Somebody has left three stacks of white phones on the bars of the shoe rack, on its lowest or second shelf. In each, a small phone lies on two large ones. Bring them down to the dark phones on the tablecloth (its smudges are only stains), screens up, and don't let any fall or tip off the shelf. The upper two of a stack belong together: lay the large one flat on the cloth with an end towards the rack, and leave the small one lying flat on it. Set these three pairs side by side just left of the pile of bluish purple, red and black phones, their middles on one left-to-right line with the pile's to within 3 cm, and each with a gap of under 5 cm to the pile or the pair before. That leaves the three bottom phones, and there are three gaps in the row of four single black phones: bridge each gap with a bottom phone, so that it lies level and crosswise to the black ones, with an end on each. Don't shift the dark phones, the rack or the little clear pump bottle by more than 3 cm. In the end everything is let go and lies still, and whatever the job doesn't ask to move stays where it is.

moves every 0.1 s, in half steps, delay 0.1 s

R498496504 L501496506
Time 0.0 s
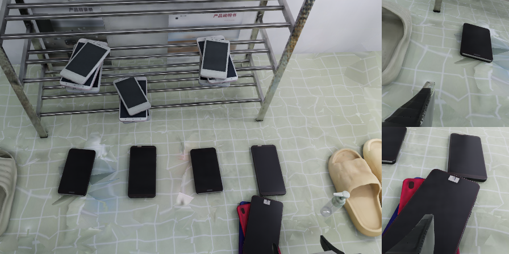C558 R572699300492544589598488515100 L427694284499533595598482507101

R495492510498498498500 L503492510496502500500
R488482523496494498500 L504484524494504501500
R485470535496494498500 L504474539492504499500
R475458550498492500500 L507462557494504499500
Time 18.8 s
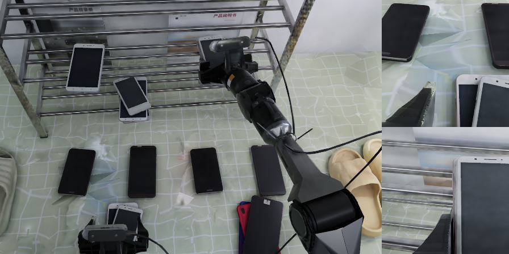C558 R525665404476545586596500527076 L469710315492544590600503507100

R501478494 L514462588
R501470490 L513466590502500496500
R501462486 L511468590
R504458484 L511474592
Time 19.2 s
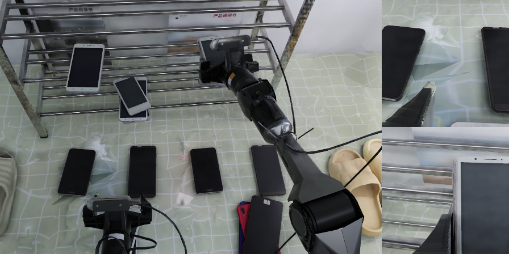C558 R526664403477547585596500526076 L470705329492544589600502509100

R504456482 L509478591
R504452482508498501490 L509480591502500500500
R501454488510498501490 L509478591
R499454492512498503490 L509476591
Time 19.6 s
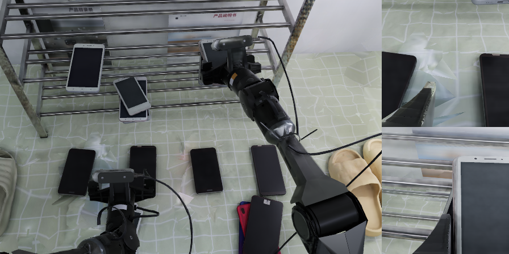C558 R527664401477550584597500526076 L471704343491545589600502509100

R498454496512498503490 L507476591
R498454496512498503490 L505474591502502498500
R498454498512498503490 L503472591
R498454498512498503490 L504472587
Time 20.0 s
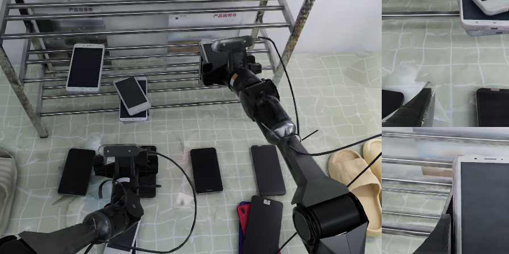C558 R527664400477550584596500526076 L472702358492544589600502508100

R498458498512498503490 L502478560
R498466500510500503490 L501476550500502496500
R498478502508500503490 L502474546
R498488504 L502470546
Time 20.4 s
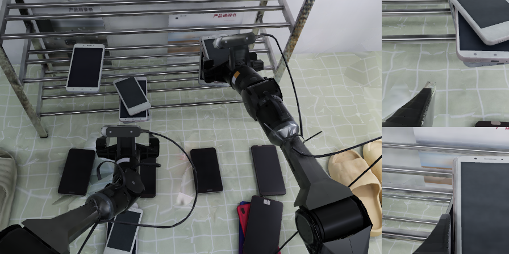C558 R527659400476547585596500527076 L472700367493545589600502507100

R500494504 L500470542
L501474534
L502478524
L502478520
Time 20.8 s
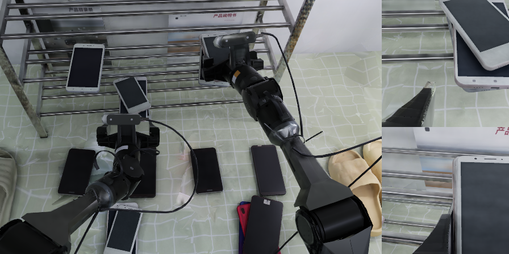C558 R527659400476546586596500527076 L472698372493545589600502506100

L500476520
L500474522
L500474522
L500474520
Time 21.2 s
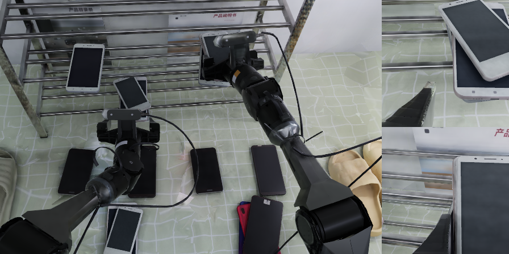C558 R527658400476545586596500527076 L472697375493545589600502507100

L500476516
L501480512
L501482510
L501484508504500496500
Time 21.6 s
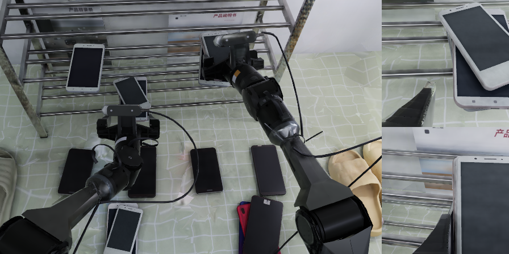C558 R527658400476545586596500527076 L472696376493545589600502507100

L501484508504500496500
L501486506
L502488504
L502492502
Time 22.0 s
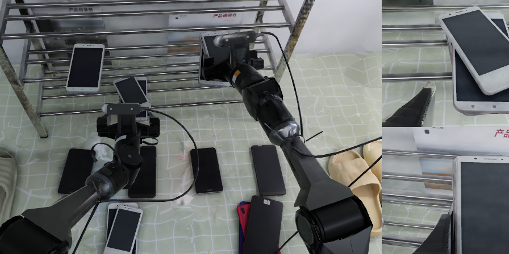C558 R527658400476545586596500527076 L472695377494545589600501507100

L500494500
L500496500
hold
hold
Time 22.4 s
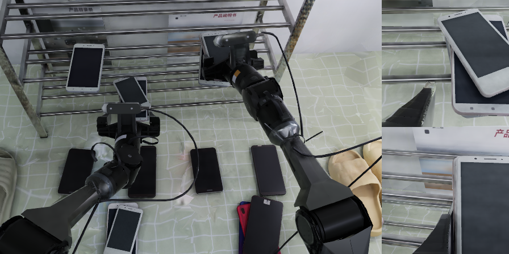C558 R527658400476545586596500527076 L472695377494544590600501506100

hold
hold
R506498484500496500490 L501504508
R513494469500494500490 L502508518
R519492444500490500490 L505514529
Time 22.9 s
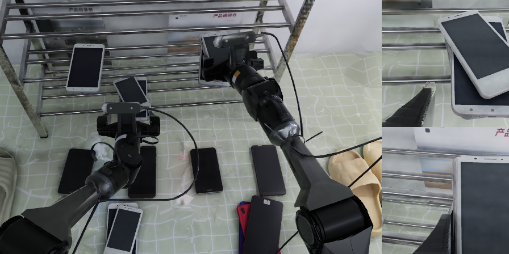C558 R526659398475546585596499529076 L472694378494543590600500507100

R531484427500490502490 L505522531
R528480434502490502490 L506526525
R529484432502492502490 L504526522
R527494426502494502490 L504524522
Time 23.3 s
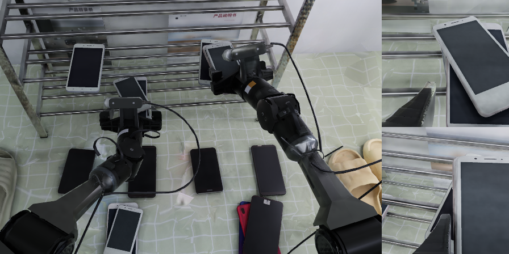C558 R531656388470546584594500534076 L473696383494543590600500507100

R528500418500494502490 L504524524
R526510416 L501526526498498500500
R524516416 L500526526
R522522416500498502490 L500526526
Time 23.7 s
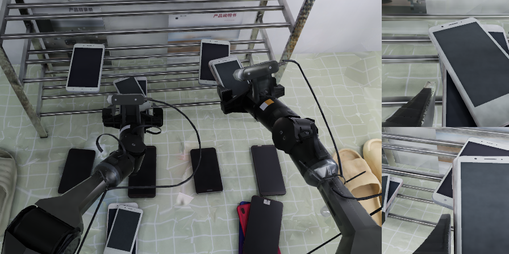C558 R535657374467545583593500537076 L474698387494543590600499507100

R514534419 L500524524
R505542422 L500524522
R501548426500502504490 L498522520
R491556427498504504490 L498520516
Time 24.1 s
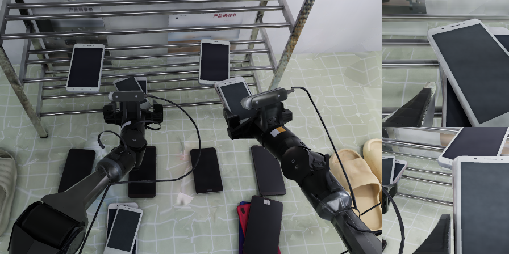C558 R537663361467544583593499537076 L473701391493542590600500508100

R485560430 L499518512
R482562432498506502490 L501518510
R480562434498508502490 L501516506
R480564434498510502490 L500514502
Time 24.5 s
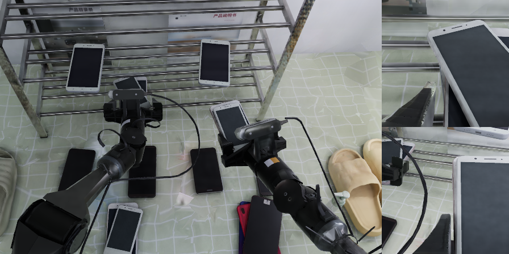C558 R534672350469544584594500535076 L473702393493543590600500508100

R482564434496512502490 L500512500
R484564434496512500490 L500510500
R484566432496512500490 L500510500
R486564436496512500490 L502510500
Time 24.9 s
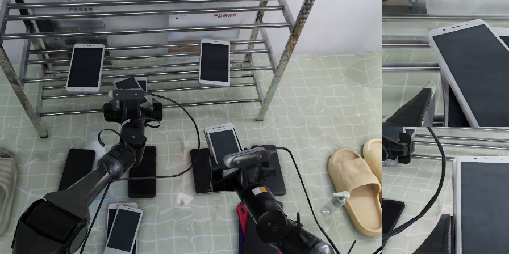C558 R531680340474543586596500528076 L473702393493543590600500508100

R486566436496514500490 L502510500
R486572434494516499490 L500506498
R490572439494514499490
R494574439492514497490
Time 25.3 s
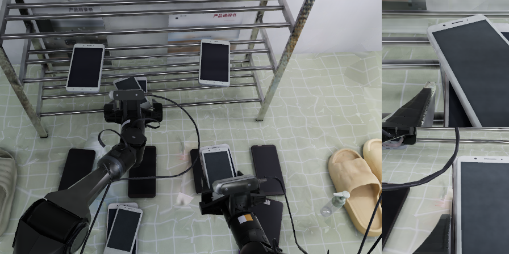C558 R527689330481543588598502521076 L473703393493543590600500508100

R496576437494514497490
R496578435494516495490
R502582438494516495490
R506584440494516495490
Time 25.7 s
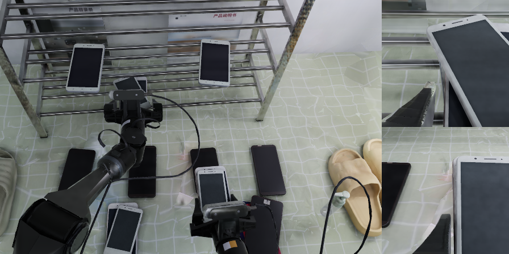C558 R524698320487544589599502513076 L473703393493543590600500508100

R509582445496514496490
R513578453496512496490
R516568463496508496490
R519558474499506494490
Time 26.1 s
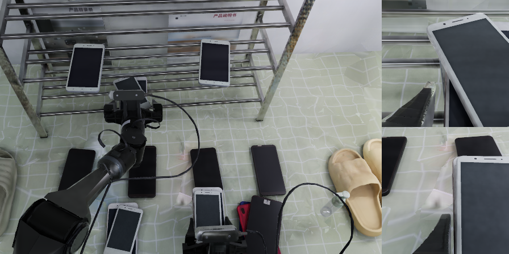C558 R523709312492545589600504507076 L473703393493544590600500508100

R520544482499504494490
R523538488499504492490
R523536492499504492490
R523534492499502492490
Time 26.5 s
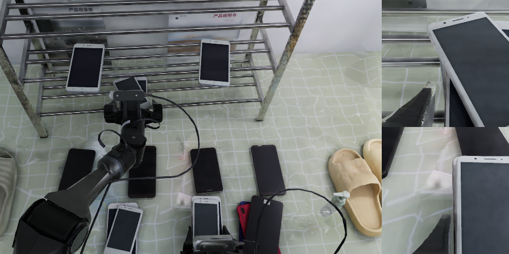C558 R522715310493545589600504505076 L473704393493544590600500508100

R523532492499502492490
R521524494499500492490
R520524496499500490490
R520524496501500490490
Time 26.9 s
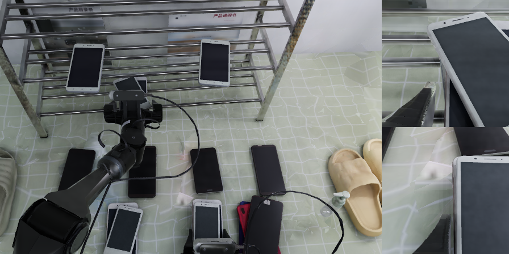C558 R523718309494546589600505504076 L473704393493544590600500508100

R519526494501498490490
R518520496501498492490
R518514496501498492490
R518510498499498490516
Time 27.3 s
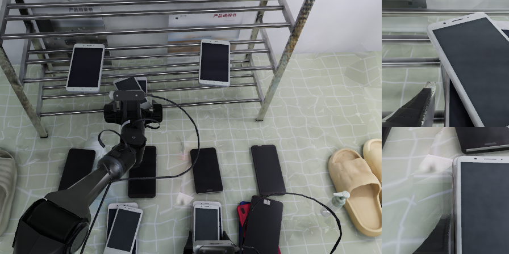C558 R523720309494545589600505504076 L473703393493544590600500508100

R520510498499500490516
R520510498499500490510
R521516494497498490500
R519518494495498489500
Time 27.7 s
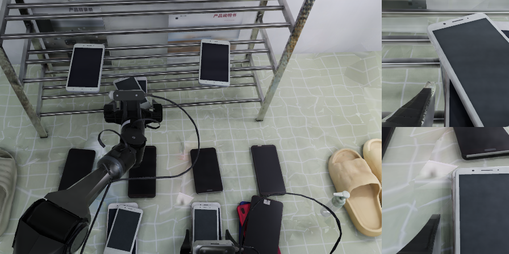C558 R523719309494543590600505504090 L473703393493544590600500508100

R515516495495500491500
R508512497496500496500
R506510497
R504508496
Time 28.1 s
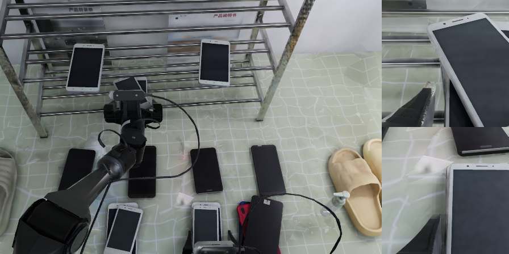C558 R525720309495544590600502504090 L473703393493544590600500508100

R500504498
hold
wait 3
R500492500 L498500502498500500481
R500480500 L494502503498500500481
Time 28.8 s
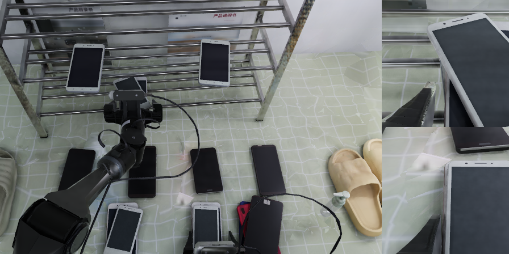C558 R525720309495545589600502504090 L473703393493544590600500508091

R499460506498500500511 L493502505500500498470
R501440512500500502511 L493500505500500498478
R501430532500494504505 L498500504500500498485
R503426551499488506500 L498500504500500498485
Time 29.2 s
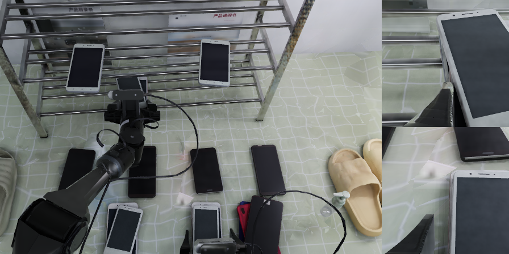C558 R524713310493547588600502506100 L472704393493544589600501507076

R501432554499484506500 L498500504500500498485
R494436560501478506500 L498492502
R492440567501476506500 L498486502
R492448560503478506500 L498484500
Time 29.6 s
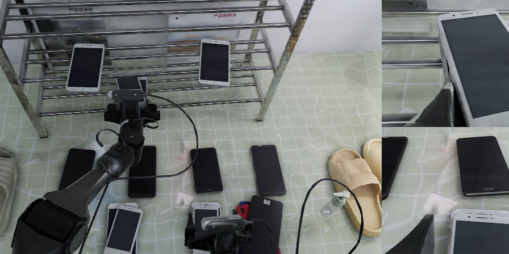C558 R525704320484549586599507515100 L472704393493544589600501507076

R490446561503476508500 L498472496
R487440569505474511500 L499460490
R486444561505478509500 L499458490
R488440561505480509500 L501456488
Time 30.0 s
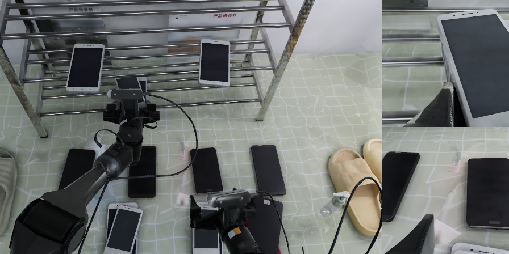C558 R524699330471549582596510527100 L472703392493547588600500507076

R492434567503482508500 L501452486
R496436566503484508500 L501452488
R497432568504484504500 L505456492506500501490
R501430570502486502500 L506462497506500501490
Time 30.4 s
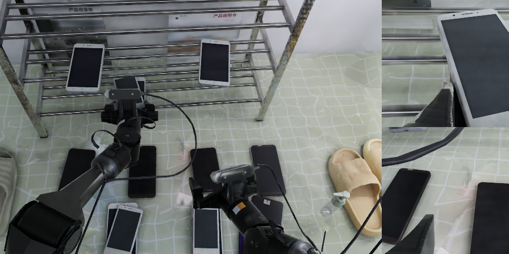C558 R523693339462550578592514536100 L471700390494547588600500507076

R502434562502490500500 L504466498
R504436563502496498500 L502470500
R506438567501500494500 L502468500506498499490
R506446561 L502466500506498499490
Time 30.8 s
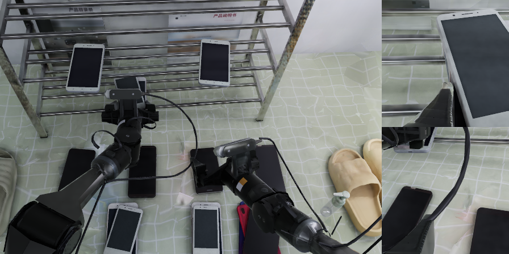C558 R523684349459552575591514539100 L472700390494547588600500507076

R508444563501508494500 L502472500
R507440569501512494500 L500480502
R506444561503514494500 L500488502
R506442565507524493500 L498494502
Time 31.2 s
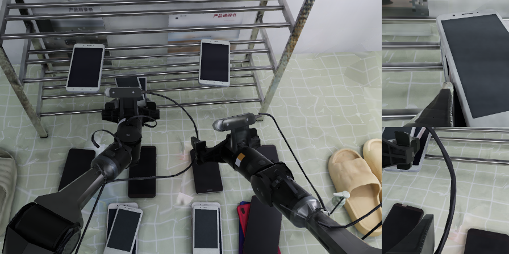C558 R523678359464556575593512536100 L472697390494545589600500507076

R505440571511532493500 L500494502
R502442564511530495500 L500496502
R499438568517532496500 L500496502
R497440568518534498500
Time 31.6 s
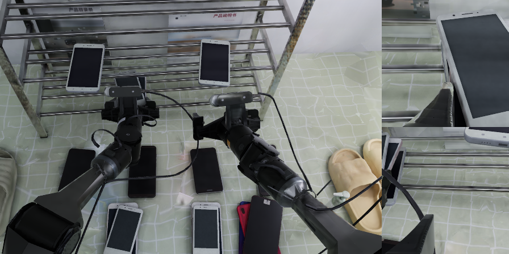C558 R524671369480555581598506520100 L472696390493545589600499508076

R497448554516528500500
R499450548516520500500
R500452544514514499500
R500452542514512499500
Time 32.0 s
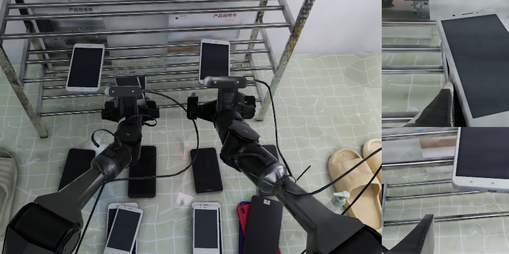C558 R524666378493549587600503506100 L472696390493545589600499508076

R499456536512510499500
R499460528512508499500
R500466518510504499500
R500468516508502501500
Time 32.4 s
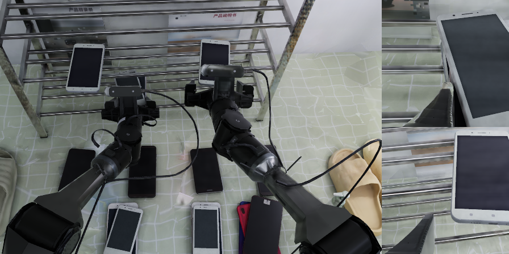C558 R524663383498546589600502502100 L472696390493545589600499508076

R498468516
R500466518
R500468516
R502470516
